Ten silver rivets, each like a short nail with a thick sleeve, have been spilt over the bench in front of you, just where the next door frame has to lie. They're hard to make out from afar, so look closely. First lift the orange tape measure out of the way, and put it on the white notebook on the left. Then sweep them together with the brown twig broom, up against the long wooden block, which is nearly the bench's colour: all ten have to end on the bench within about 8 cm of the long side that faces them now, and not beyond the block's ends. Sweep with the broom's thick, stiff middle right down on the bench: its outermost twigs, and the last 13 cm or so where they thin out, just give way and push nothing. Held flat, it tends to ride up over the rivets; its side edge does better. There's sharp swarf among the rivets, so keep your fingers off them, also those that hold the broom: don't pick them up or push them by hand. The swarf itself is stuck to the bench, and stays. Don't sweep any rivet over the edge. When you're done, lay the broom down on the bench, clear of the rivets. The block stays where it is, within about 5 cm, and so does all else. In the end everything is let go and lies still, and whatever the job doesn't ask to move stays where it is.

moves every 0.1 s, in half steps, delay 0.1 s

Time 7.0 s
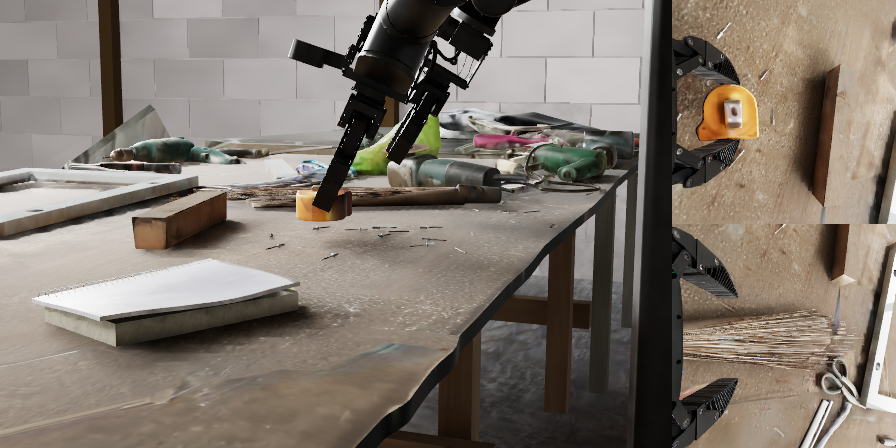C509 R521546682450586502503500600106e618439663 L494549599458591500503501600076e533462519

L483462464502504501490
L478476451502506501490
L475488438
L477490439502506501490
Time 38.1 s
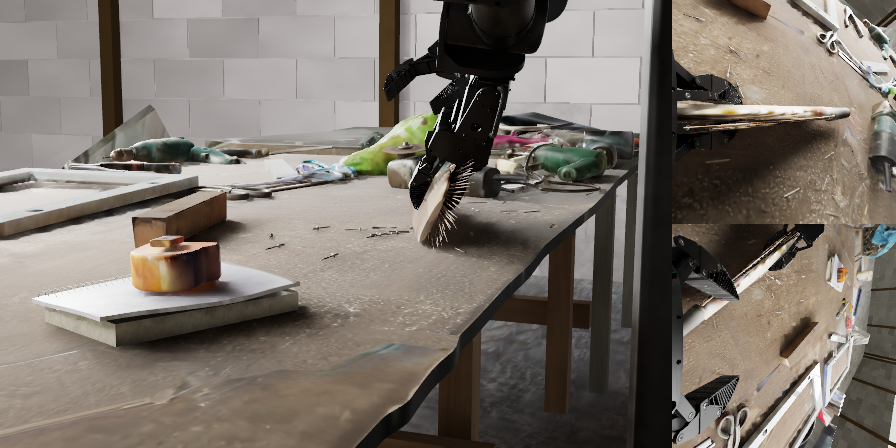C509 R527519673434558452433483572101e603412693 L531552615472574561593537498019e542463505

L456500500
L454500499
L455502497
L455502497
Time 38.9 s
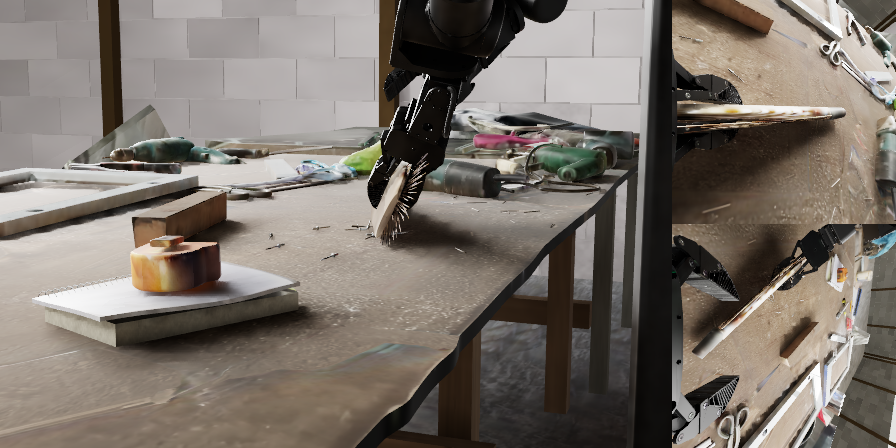C509 R527519673434558452433483572101e603412693 L517551616472574562593537498019e534461505

L448502494
L450502495
L452502499
L451502498
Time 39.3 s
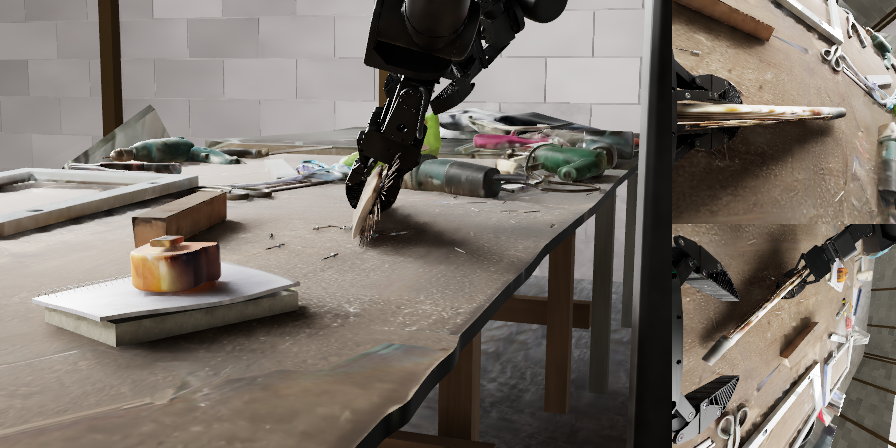C509 R527519673434558452433483572101e603412693 L509551616474574562593536497019e530460505

L443502494
L451502496
L453502497
L455502497497502501490
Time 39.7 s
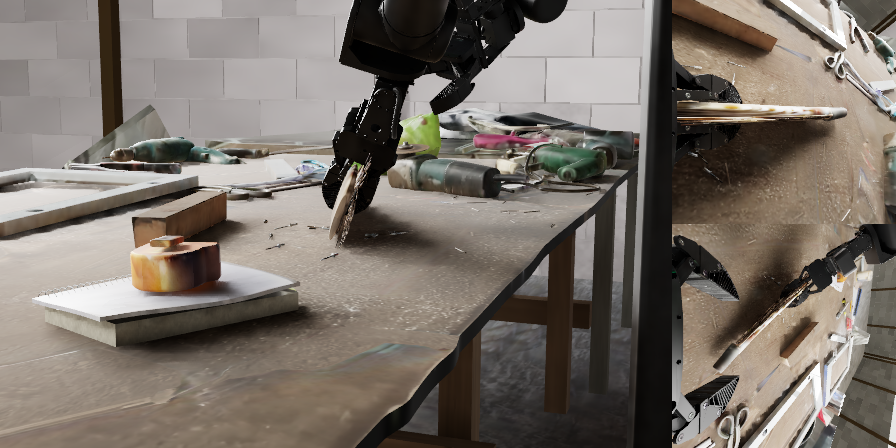C509 R527519673434558452433483572101e603412693 L500552616473574562593537497019e527459506

L454502499
L452502499e490496509
L455500497e490496507
L455500497
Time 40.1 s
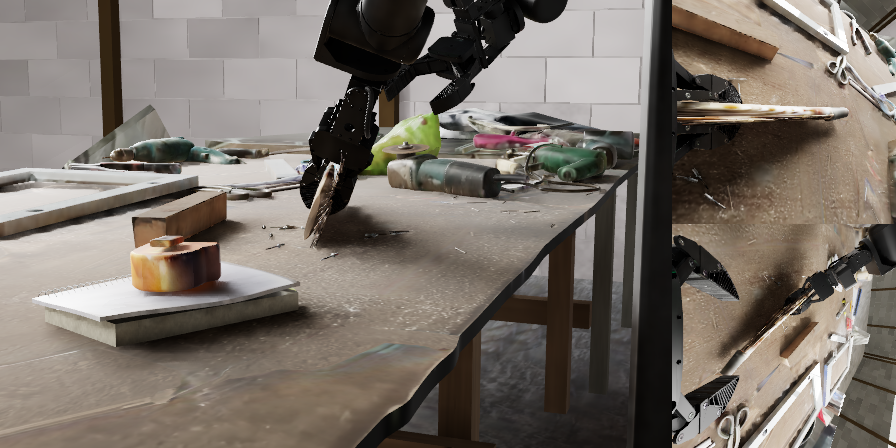C509 R527519673434558452433483572101e603412693 L492552617474574562593537496019e523458508

L456500500500502500490
L452500500
L452500500499502502490
L452500500499504502490
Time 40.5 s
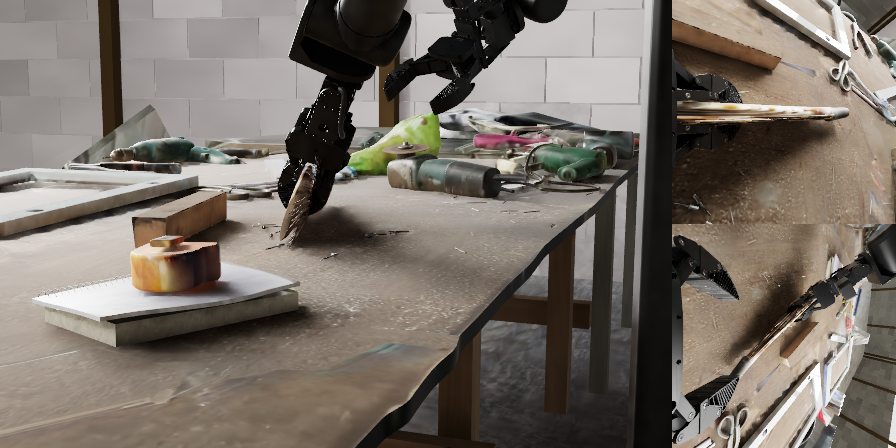C509 R527519673434558452433483572101e603412693 L484552617474574562593537495019e520457509

L454500499
L451500498499504502490
L452500500500508500490
L452500500500508500490
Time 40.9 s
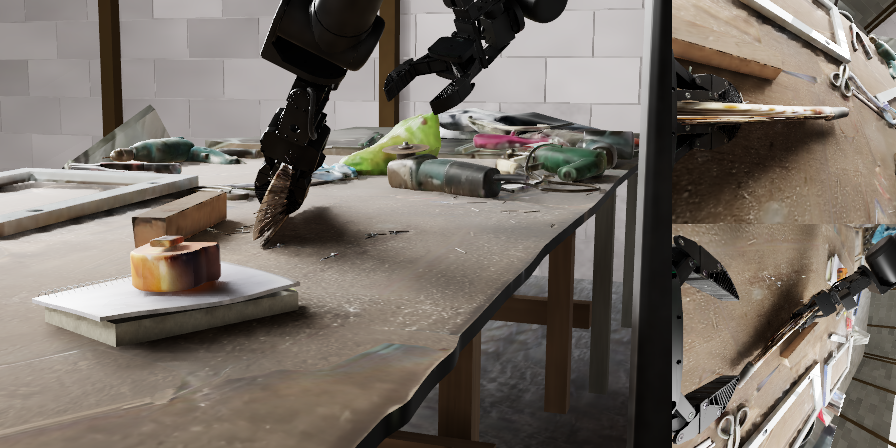C509 R527519673434558452433483572101e603412693 L476552617477574563593537491019e517455512

L465500500
L475500502497504501490
L476502500
L470500498499502502490
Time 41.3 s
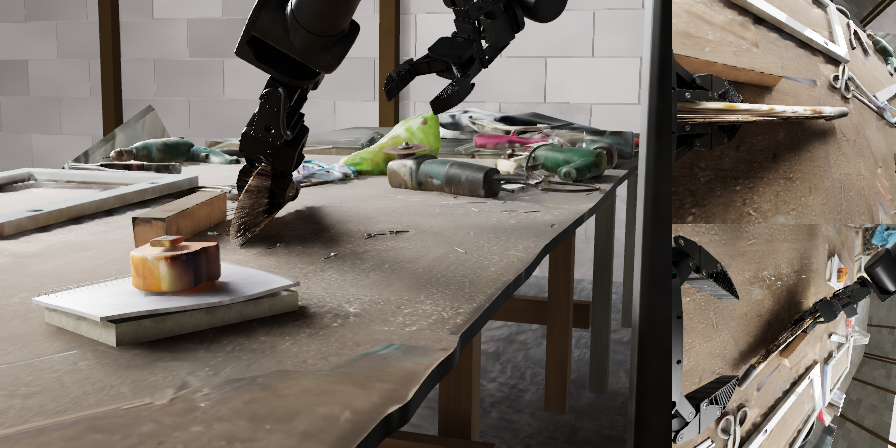C509 R527519673434558452433483572101e603412693 L471552618480574564592537487019e513453515

L474502495499502502490
L480502496
L485500500500502500490
L483500499
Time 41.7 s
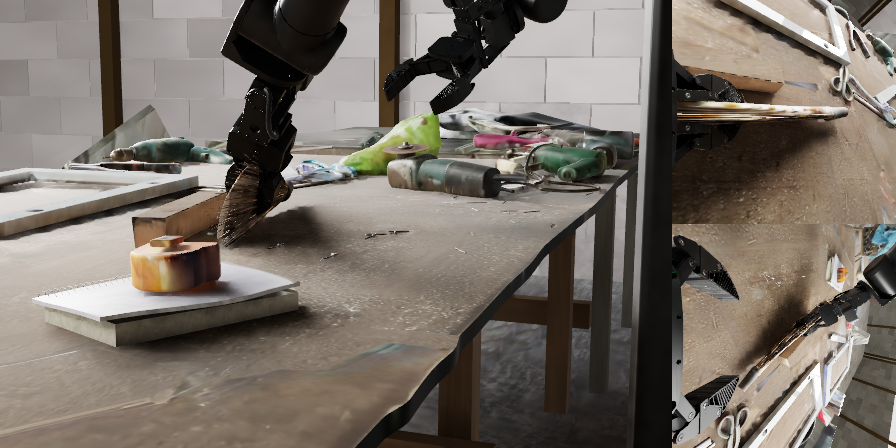C509 R527519673434558452433483572101e603412693 L467552618480574565592537486019e512452517

L479500497497502501490
L483500499
L487500499
L493502497
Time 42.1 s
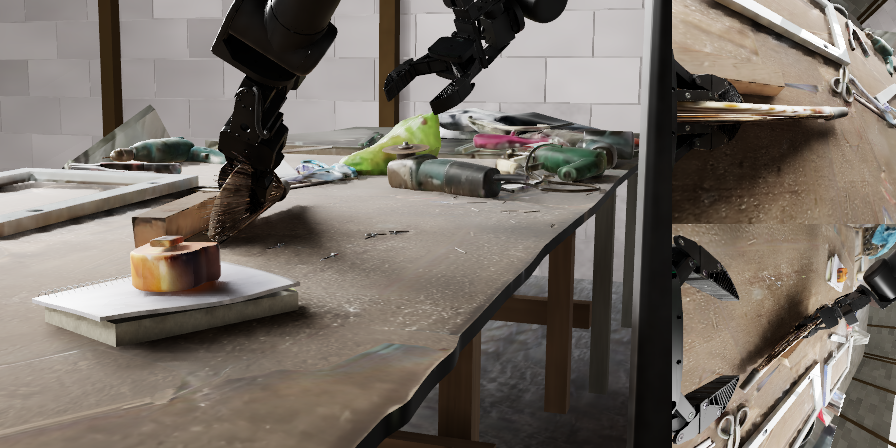C509 R527519673434558452433483572101e603412693 L465552619481574564592537485019e511452519

L495502496
L495502496
L495502496
L495502496
L495502496
L495502496
L495502496
L504486495500502500490
L512470492
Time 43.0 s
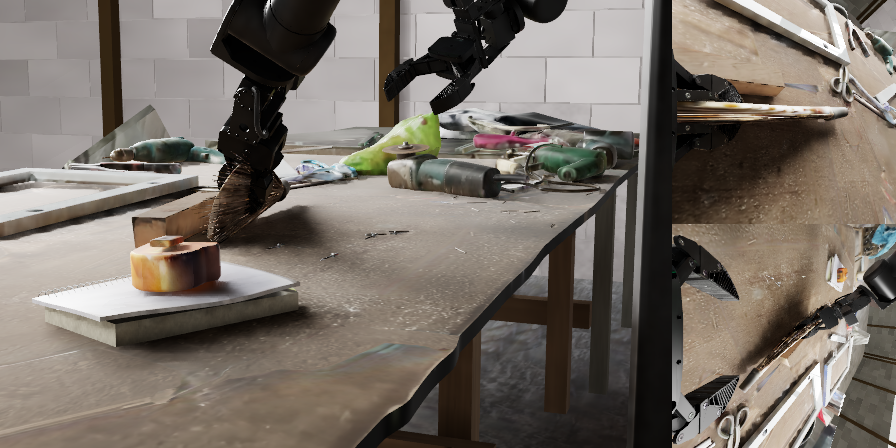C509 R527519673434558452433483572101e603412693 L465551618481574564592537484019e511452518

L538470493502508501490
L562478495504514502490
L575494483502516501490
L575498479502518501490
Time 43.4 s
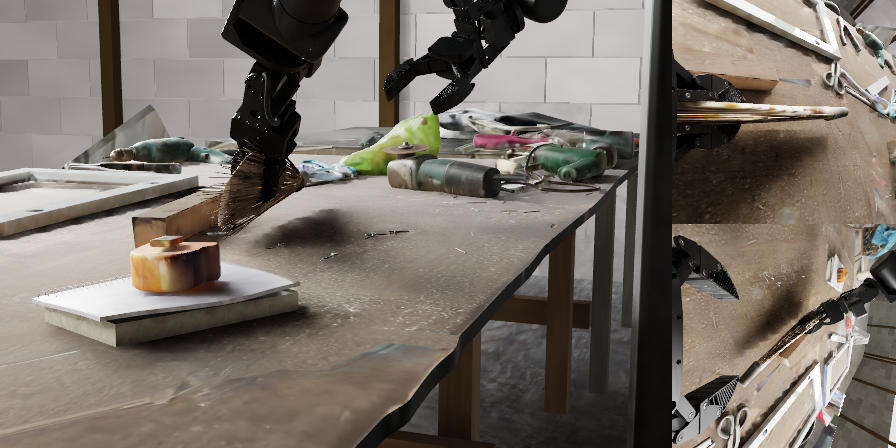C509 R527519673434558452433483572101e603412693 L472547616484574566590538479019e511451509

L576498481502518501490
L576498481503518499490
L578498482504518500490
L577498480502518501490
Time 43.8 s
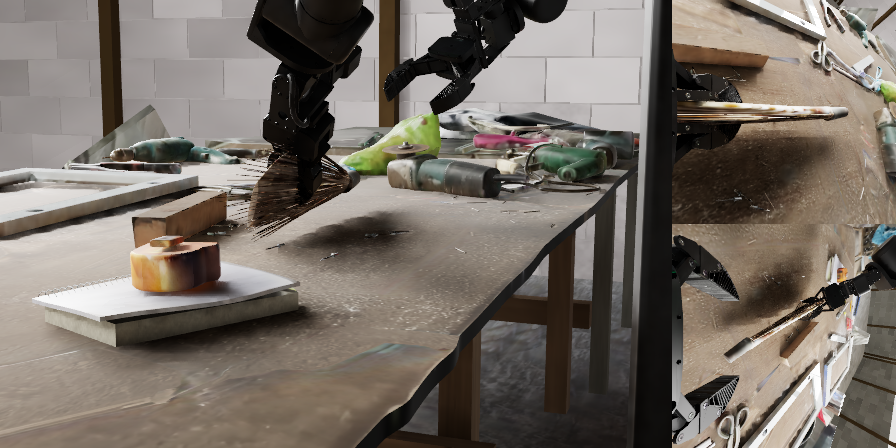C509 R527519673434558452433483572101e603412693 L486547611491573568587539469019e512451501

L579498480502518501490
L578498482503520499490
L577500480503520499490
L575498479502518501490e520502470
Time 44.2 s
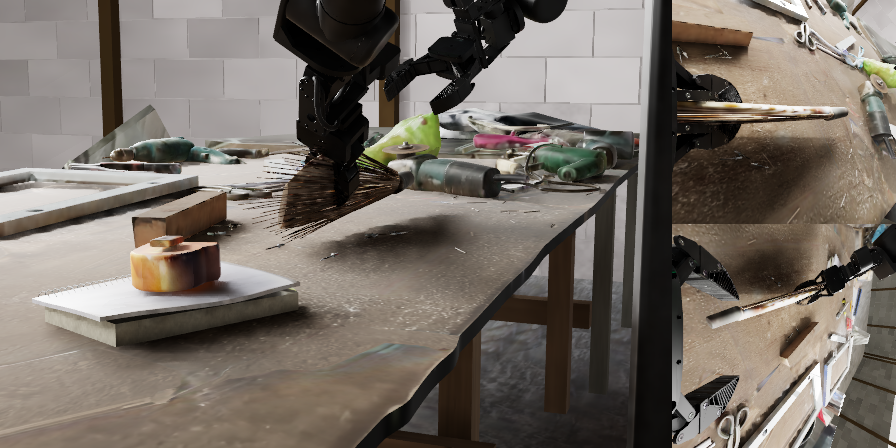C509 R527519673434558452433483572101e603412693 L500547607499572569581541459019e514450494

L579498480502518501490e524502471
L581498481503518499490
L577496480503518499490
L573498480503516499490
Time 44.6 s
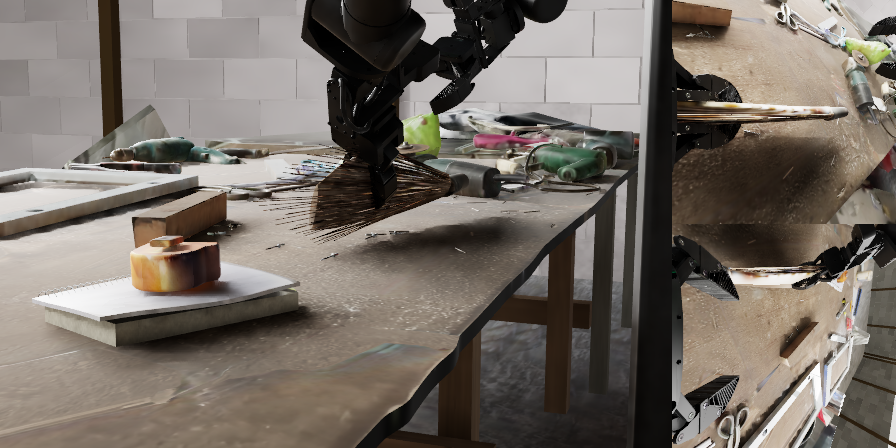C509 R527519673434558452433483572101e603412693 L514547602507572570575542449019e517450489

L549498489503510499490
L541498492502510501490
L539496491502510501490
L542496490503510499490
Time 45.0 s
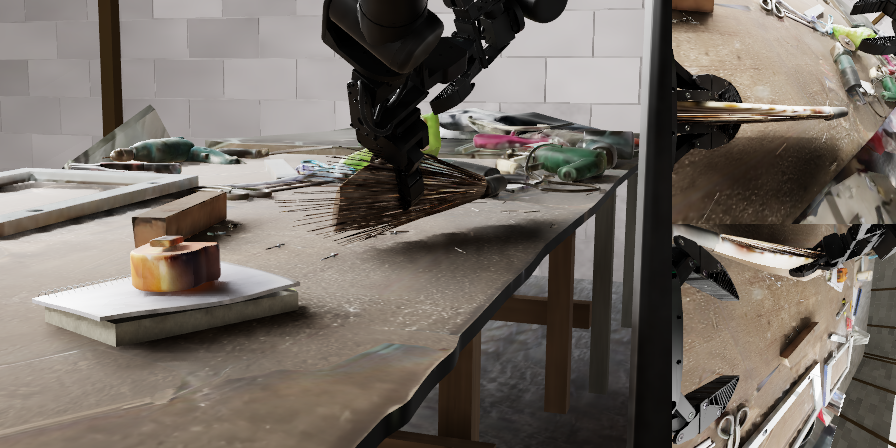C509 R527519673434558452433483572101e603412693 L523547599512571569571543444019e518450487

L534498493503508499490
L524498495
L519502497
L517506497
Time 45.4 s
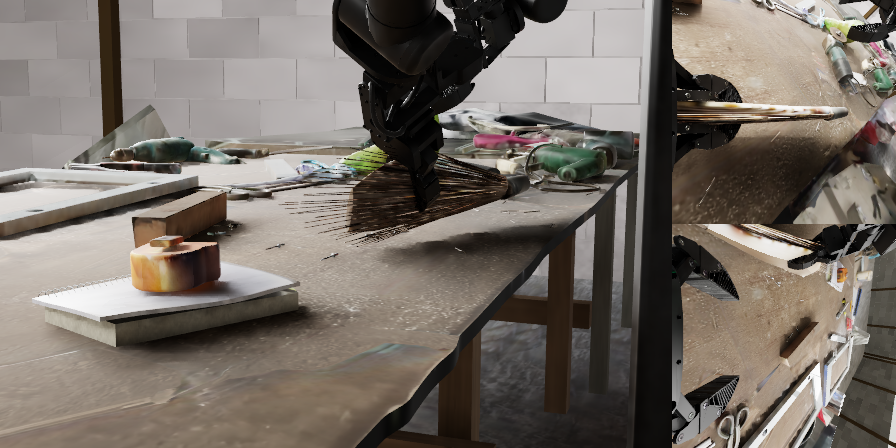C509 R527519673434558452433483572101e603412693 L528547597515570569568544441019e519450485

L515508496
L515508496
L514508498
L514508498500502500490
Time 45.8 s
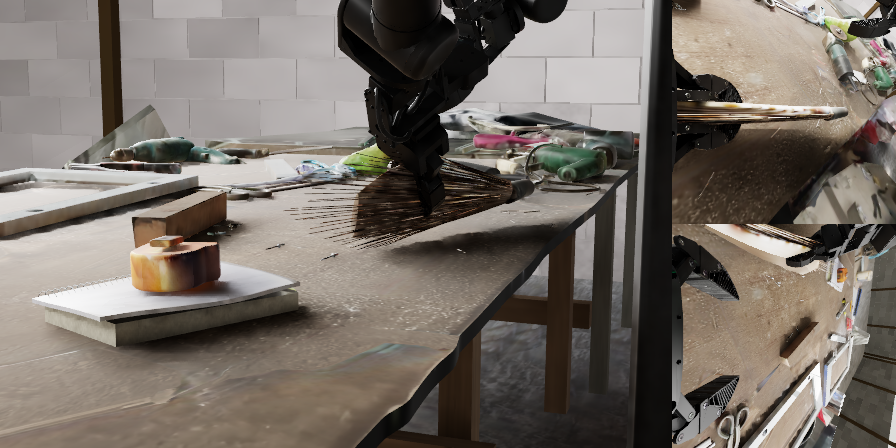C509 R527519673434558452433483572101e603412693 L529549596515570570568544441019e520450485

L512504499
L508500501
L506500501
L505500502
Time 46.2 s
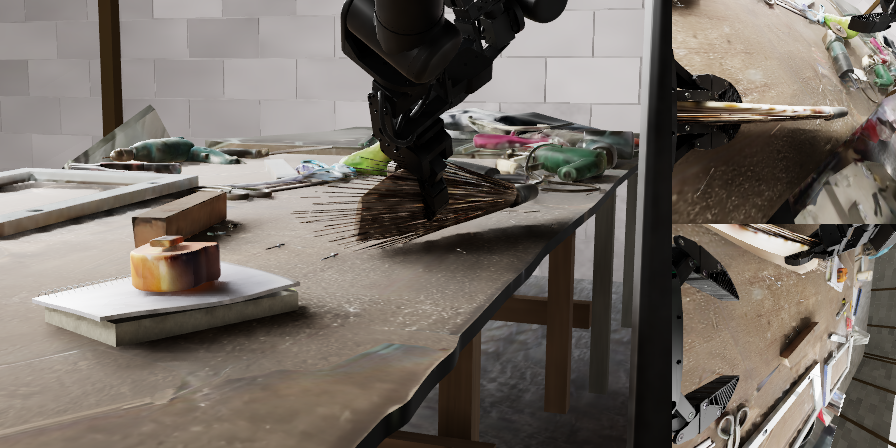C509 R527519673434558452433483572101e603412693 L530550596515571569568544441019e520450486

L505498502
L505498502
L506498501
L504498500
hold
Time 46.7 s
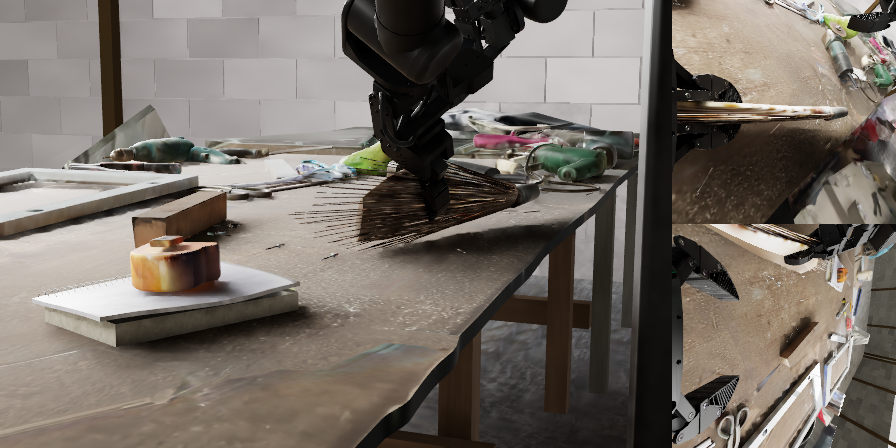C509 R527519673434558452433483572101e603412693 L531550596515570569568544441019e520450486

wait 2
L497502501
L497504503502502501490
L494508504504502502490
L489510504505502504490
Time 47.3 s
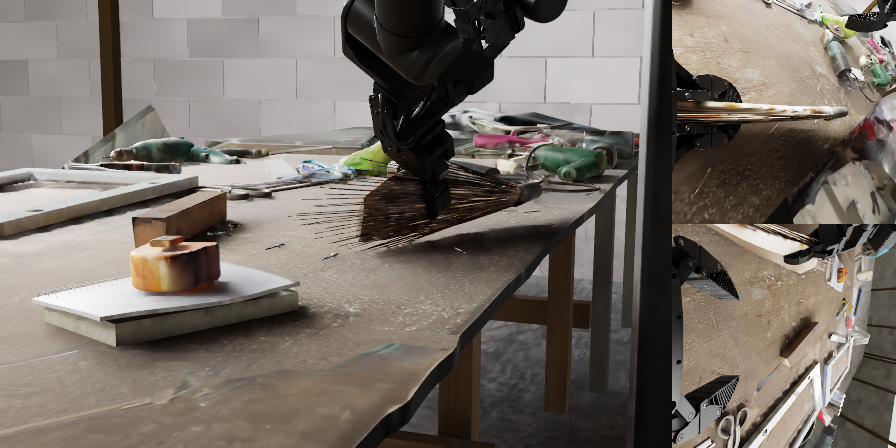C509 R527519673434558452433483572101e603412693 L531550596516570570567544441019e520451486

L492508503
L491506505503502503490
L490506509
L490506507
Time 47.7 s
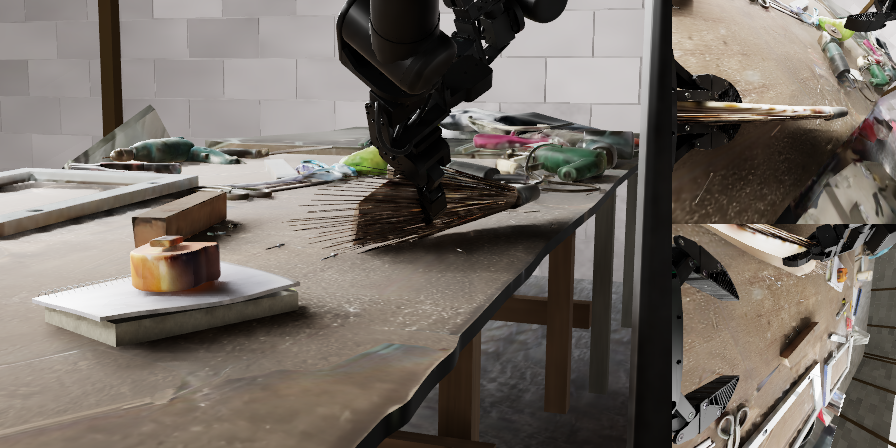C509 R527519673434558452433483572101e603412693 L530552597515568571565547441019e520451488

L490504507
L490504509
L489502506
L489504506
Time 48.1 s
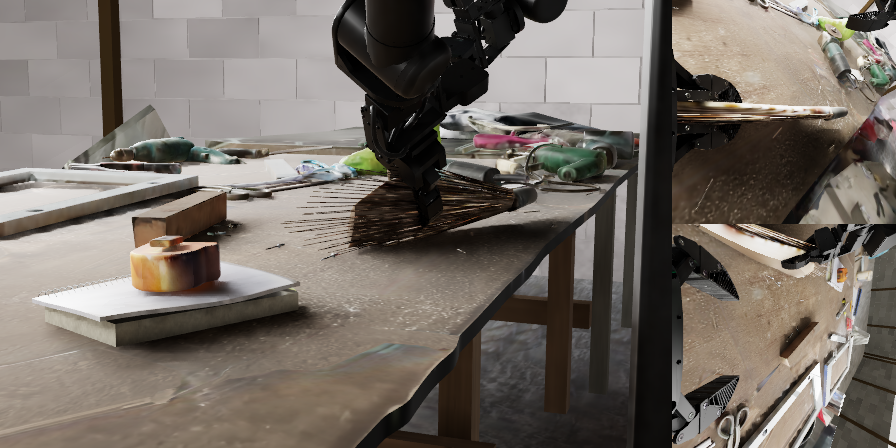C509 R527519673434558452433483572101e603412693 L529553599515568572565548441019e519452490

L486506507
L487506505
L486506502
L483508503
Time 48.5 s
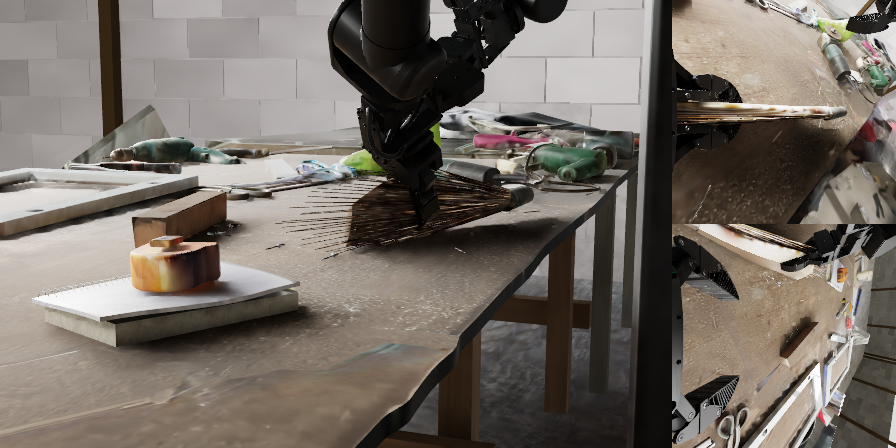C509 R527519673434558452433483572101e603412693 L528553600516568572565548441019e519452491

L500500500500500500490
L500500500
hold
hold
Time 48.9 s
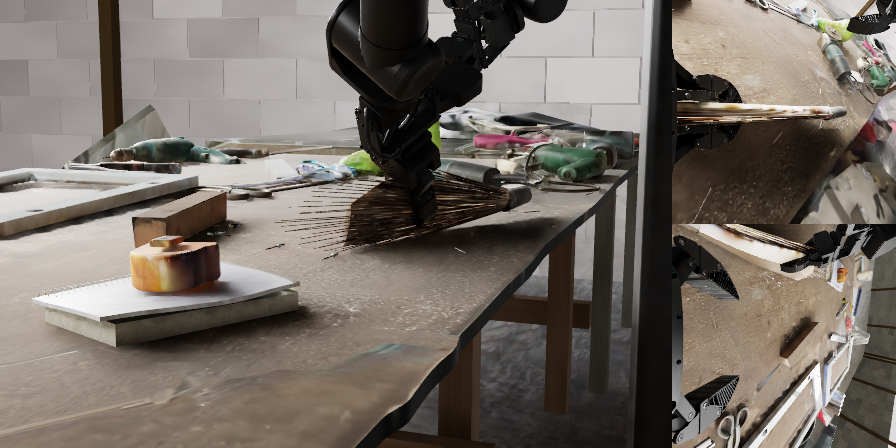C509 R527519673434558452433483572101e603412693 L527553601516567572565548441019e519452491

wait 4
L497500503
L493500506500496500490
L486500511500490500490
L480500515500486500490
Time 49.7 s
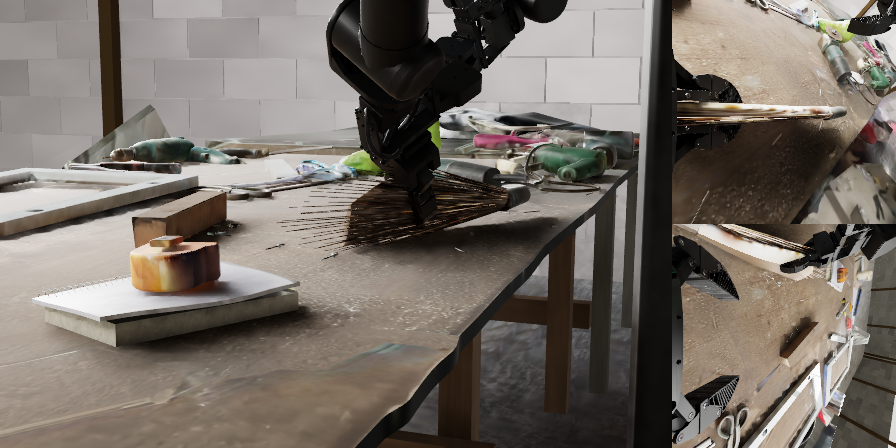C509 R527519673434558452433483572101e603412693 L527553602515568572566548442019e519452492

L477500516500486500490
L477500516500486500490
L479498517500486500490
L479498517502488501490
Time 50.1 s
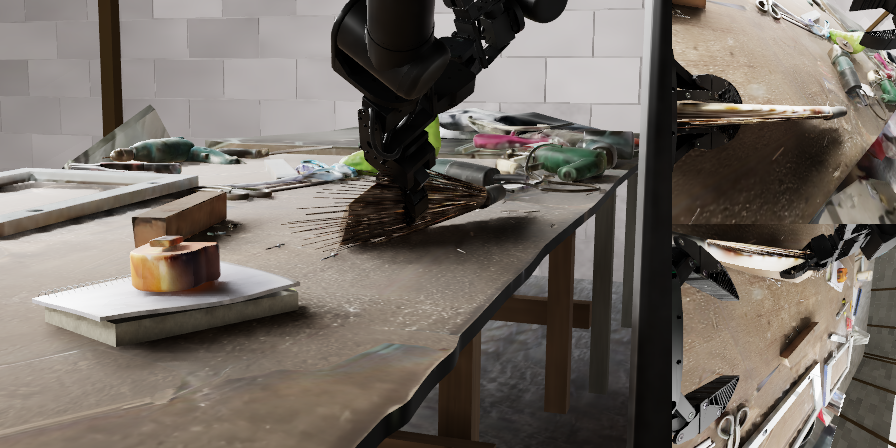C509 R527519673434558452433483572101e603412693 L523553605508568573571547448019e521454493

L477498516502488501490
L476500515500486500490
L477498516500486500490
L478498514500486500490
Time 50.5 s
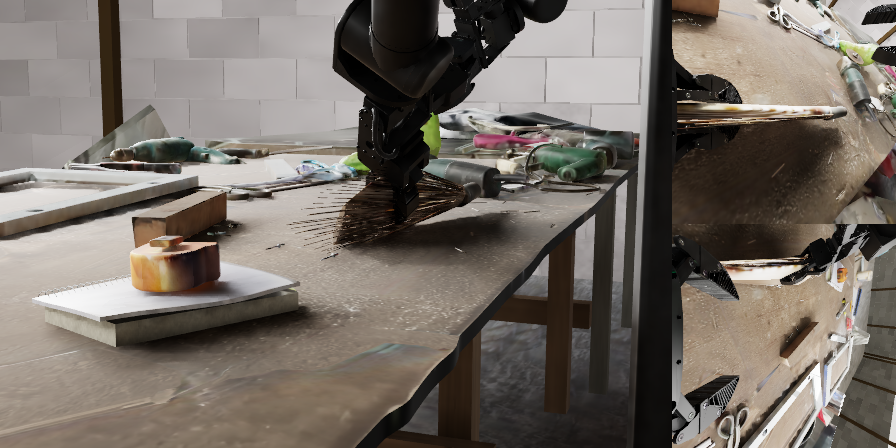C509 R527519673434558452433483572101e603412693 L519553608501568574575548455019e522455495

L478498514500486500490
L478498514502486501490
L476498514502486501490
L475500511500484500490
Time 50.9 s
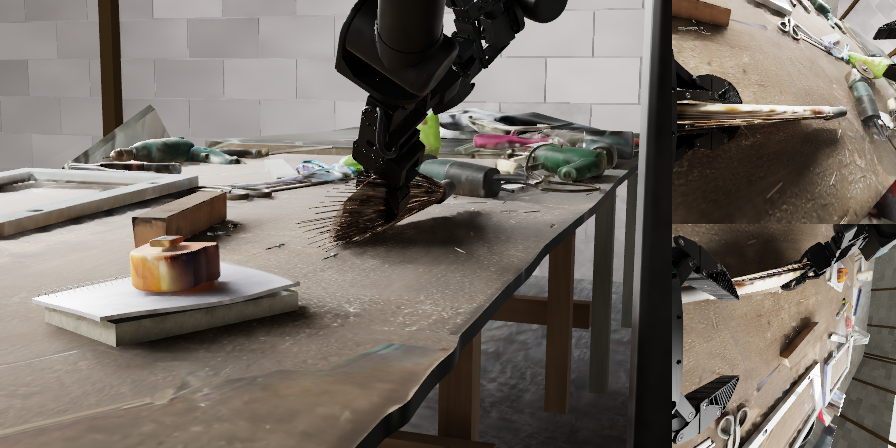C509 R527519673434558452433483572101e603412693 L515553611494567574579548462019e524456497

L472500509500484500490
L472500509499484502490
L473502507499484502490
L475502506500486500490
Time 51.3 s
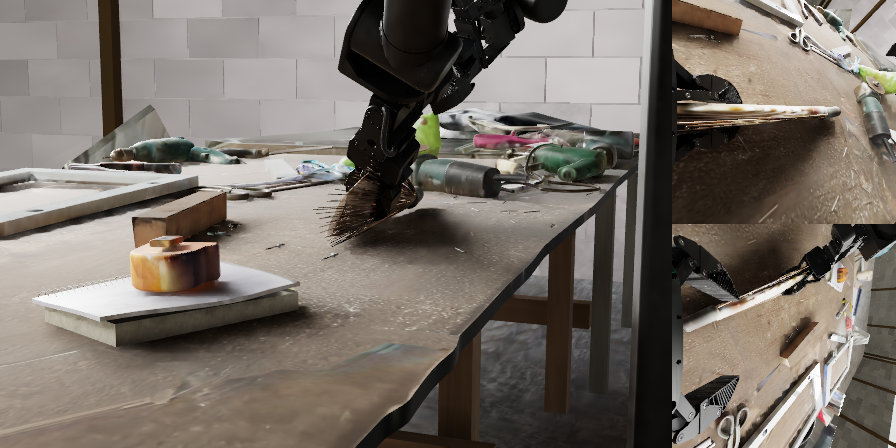C509 R527519673434558452433483572101e603412693 L510553613486567573583548471019e526458499

L473500507500486500490
L473500507500486500490
L473498507500486500490
L473500507500488500490
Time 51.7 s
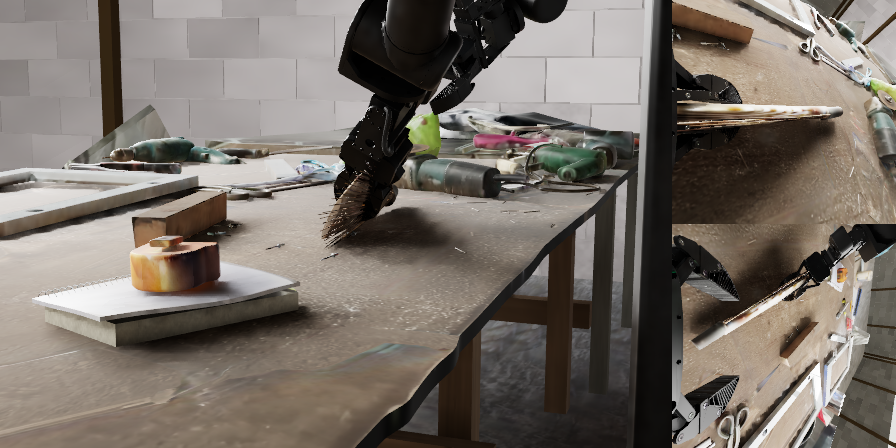C509 R527519673434558452433483572101e603412693 L506553615480567571585548479019e527459501

L470498508500490500490
L469498506500490500490
L467500505500490500490
L469500506499490502490
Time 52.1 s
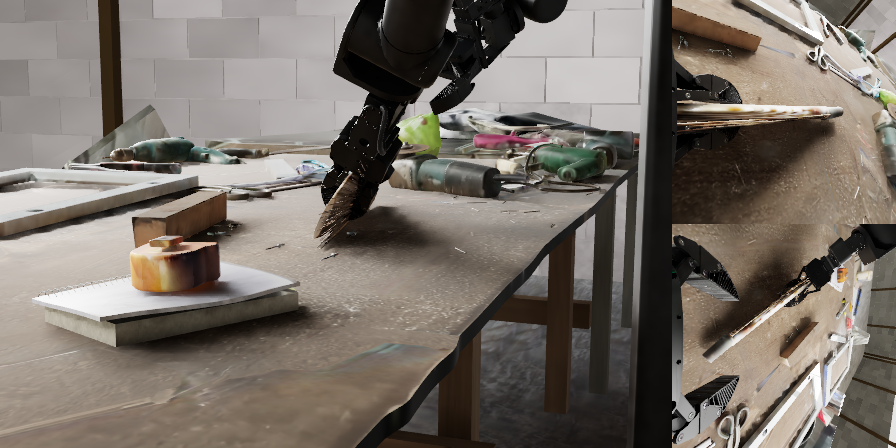C509 R527519673434558452433483572101e603412693 L500553616475568569587547485019e528459504

L467498505499492502490
L465498504502494501490
L463498503502494501490
L463498503500494500490
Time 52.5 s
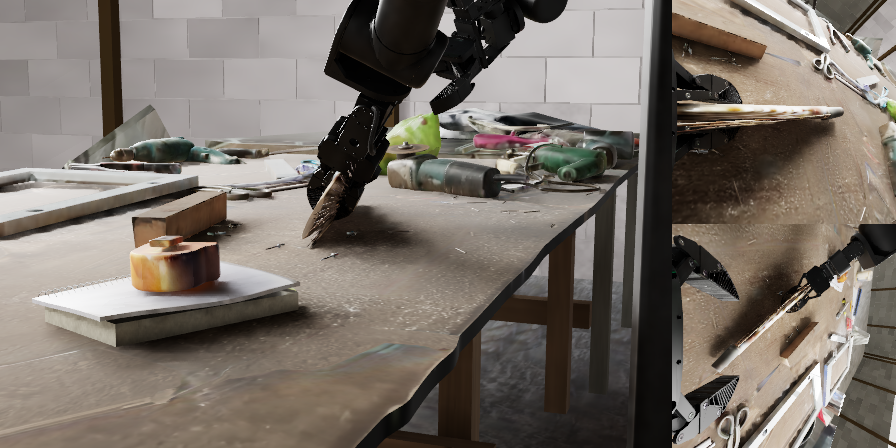C509 R527519673434558452433483572101e603412693 L495553617472568568587548489019e527459506

L461498504
L459498504
L458498501
L459498504
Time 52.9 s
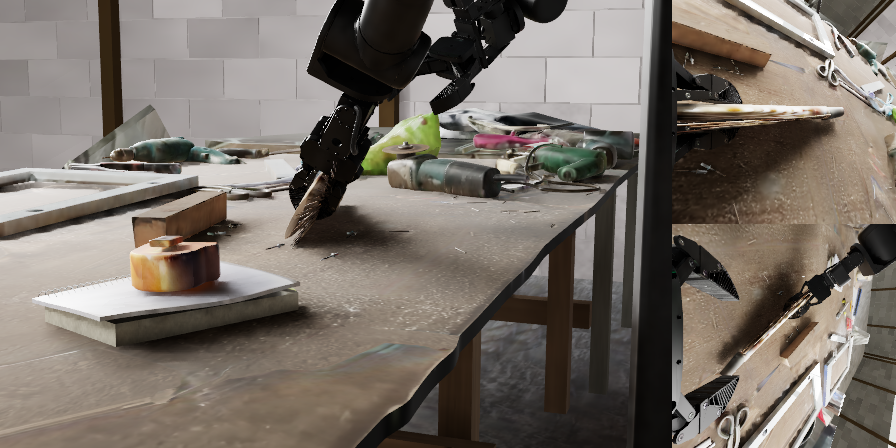C509 R527519673434558452433483572101e603412693 L488553618471568567588547491019e525459509

L457498503
L457498503
L457498503499502502490
L457498503
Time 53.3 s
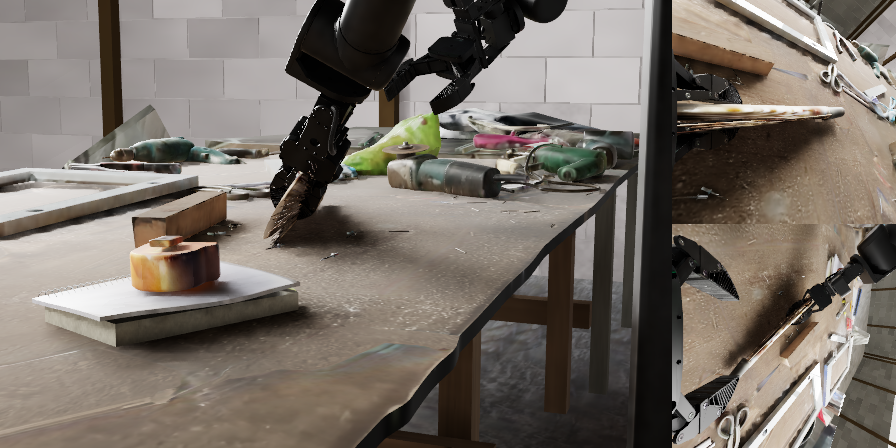C509 R527519673434558452433483572101e603412693 L481553619471568567588547490019e522458511

L453498501501504503490
L457498503502506501490
L469498501
L473496501
